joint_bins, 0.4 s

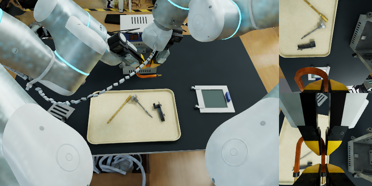R joints -138 64 -5 121 -39 58 24, 699 -48 239, 8 33 -94, 99 11 12, 7. L joints 138 58 4 140 -26 92 -147, 695 -17 240, 16 -59 -79, 99 10 13, 7. Camera 76 26 857, 62 -3 -79, -4 -100 1

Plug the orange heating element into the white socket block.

128 129 128 128 128 127 128 46 128 128 127 128 127 128 129 0
